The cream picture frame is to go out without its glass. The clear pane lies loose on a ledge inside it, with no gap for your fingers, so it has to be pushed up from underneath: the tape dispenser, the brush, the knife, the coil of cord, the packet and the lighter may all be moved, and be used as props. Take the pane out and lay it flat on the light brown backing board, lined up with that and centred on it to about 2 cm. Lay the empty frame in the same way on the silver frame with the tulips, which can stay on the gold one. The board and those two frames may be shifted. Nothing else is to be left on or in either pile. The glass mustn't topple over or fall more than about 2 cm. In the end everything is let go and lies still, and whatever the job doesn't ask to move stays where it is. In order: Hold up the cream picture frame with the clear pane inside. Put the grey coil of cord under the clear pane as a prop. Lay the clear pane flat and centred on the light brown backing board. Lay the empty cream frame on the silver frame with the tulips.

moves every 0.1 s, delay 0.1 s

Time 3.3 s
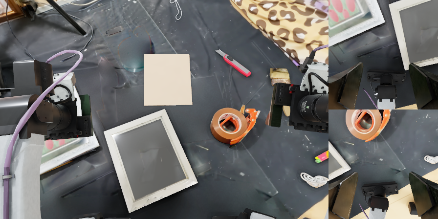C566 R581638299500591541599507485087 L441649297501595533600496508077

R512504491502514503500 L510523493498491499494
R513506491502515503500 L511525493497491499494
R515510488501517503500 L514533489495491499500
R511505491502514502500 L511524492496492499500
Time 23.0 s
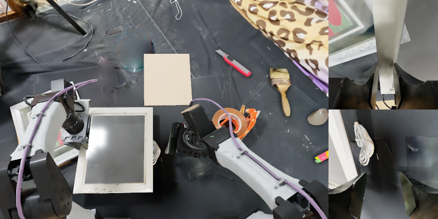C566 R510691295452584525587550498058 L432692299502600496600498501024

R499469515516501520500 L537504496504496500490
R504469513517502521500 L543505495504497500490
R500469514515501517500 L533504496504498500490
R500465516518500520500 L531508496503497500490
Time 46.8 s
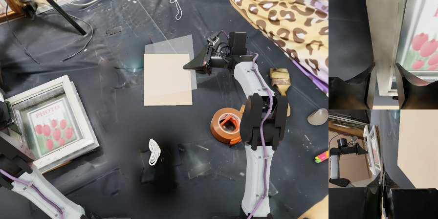C566 R520680374408526529527596500002 L367692311502600501589498546031

hold
hold
hold
hold
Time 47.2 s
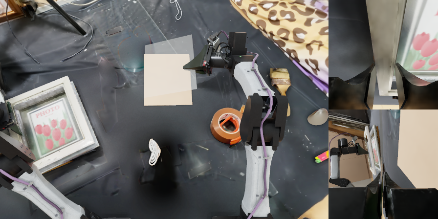C566 R520680374408526529527596500002 L367692311503600500589498546031

hold
R500502500 L500502501
R500504500 L501505501
R499509501501500501499 L501510501
R499513501502499501499 L499512503
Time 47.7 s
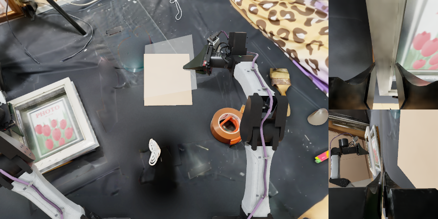C566 R520680374408526529527596500002 L369695309506600497589496546031

R499519501 L496512507504500503490
R499523501 L493510510505500505490
R499524501502498501499 L493507510506500505490
R499523500503498501499 L493504510506500505490
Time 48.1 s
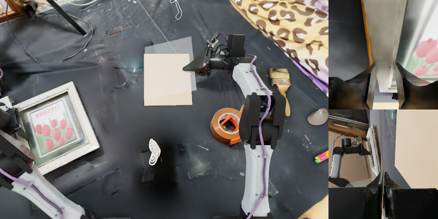C566 R520685375408525528527596500002 L370700308507600496589496546031

R499521500503499501499 L493504510505500504490
R499518501504499500499 L493505510505500504490
R499515500504499500499 L493505510504500504490
R499517500503499500499 L493505510504500504490
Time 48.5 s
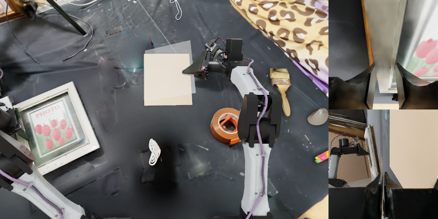C566 R520690375407525528526597500002 L370700308506600496589496546031

R499516499 L493505510504500504490
R499515499503499499499 L493505510504500504490
R499512499503500498514 L493505510504500504516
R500510499504500497506 L494505509504500503516
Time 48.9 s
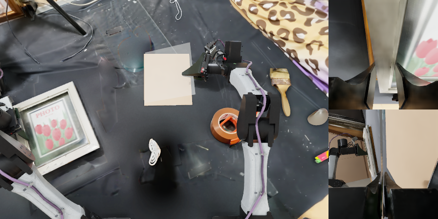C566 R520692375407525528526597500004 L370700308506600497589496546031

R500512500503500495508 L494500509504500503514
R500514500503501492500 L497493508503500502500
R500516500502502490512 L499485505503500502500
R502518501501503488509 L501476503503500502500
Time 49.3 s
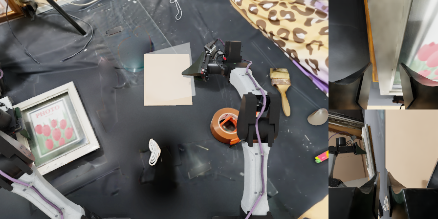C566 R520693375407526527528596503015 L369701309505600497589497546045

R501518501500504487514 L506468498503500502500
R501517502501504486509 L512459492503500502500
R500518502501504485514 L517455486503500502500
R500516502501504484509 L520456484503500502500
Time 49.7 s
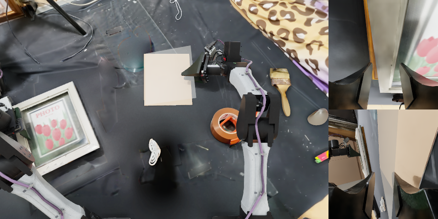C566 R521696374410533529535594502032 L371697306504600497589497546045

R499515502501504484513 L516465487503500502500
R500513502502503485508 L512474491503500501500
R500511501502503486510 L506481496
R501508502502503487505 L503484500503500501500
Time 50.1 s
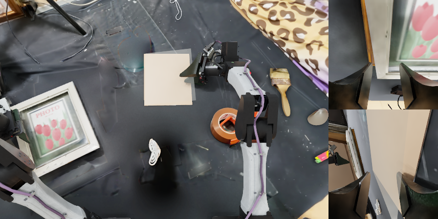C566 R520700374414540530543590501047 L375692302505600497589497546045

R504506501502503488500 L502483503503500502500
R507504501502503488500 L502483503504500502500
R511505500502503487500 L501483503504500502500
R516505499501504486500 L501483503504500502500
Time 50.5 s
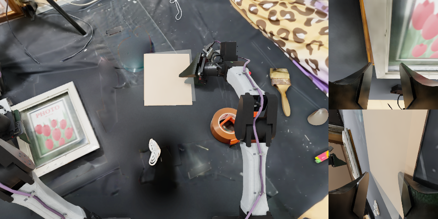C566 R520700374414542530544590502050 L375691302505600497589497546045

R521505498501505485500 L501484503503500502500
R526505497501505484500 L501488502
R529506496501506483500 L501494501
R532506495500506483500 L501497500
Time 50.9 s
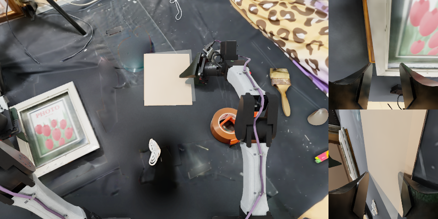C566 R521700374416545530548588503050 L375688303502600500589498546045

R536506495500506483500 L501498500
R538506495500506484500 L500498500
R539502495500506485500
R538499494500505485500
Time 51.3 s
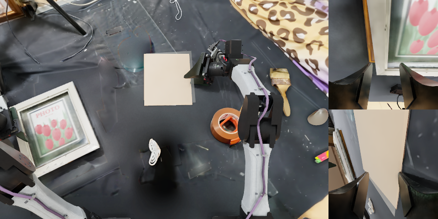C566 R528701374420551532554584502049 L375687303502600501589498546045

R535492494499504487500 L501502499
R529487494500503489500 L501502499
R524484496501502490500 L500502499
R518483497501502491500 L500502500
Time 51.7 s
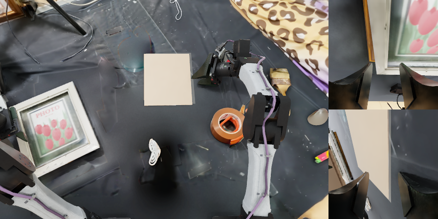C566 R535701372422554533557582499049 L375687303503600500589498546045

R516481498502502491500 L500502500
R515481498502502491500 L500502500
R515480498502502492500 L500502500
R516479499502502492500 L500502500
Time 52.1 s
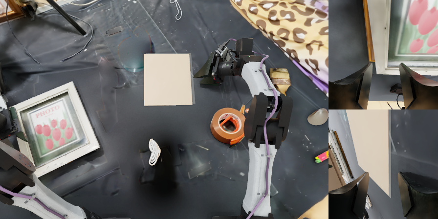C566 R536699372423554532557582498049 L375687303503600500589498546045

R515480500503502492500 L500502500
R514482499503502492500
R513485498502502492500
R512485498502502492500
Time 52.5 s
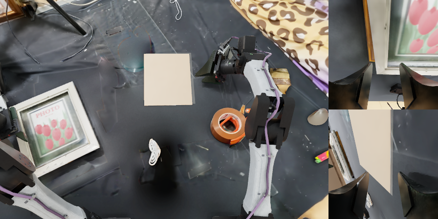C566 R537697373423554533557582499049 L375687303503600500589498546045

R511486498502502492500
R511486499502502492500
R511486499503502492500
R511486500503502492500
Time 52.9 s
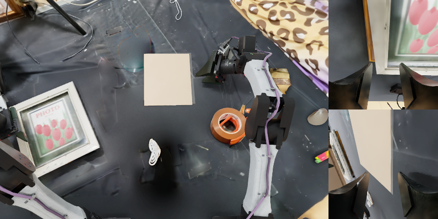C566 R538696372423555532558582498049 L375687303503600500589498546045

R510489500503502493500
R508495499501501495500
R505504498499501497500
R502510497497500498500
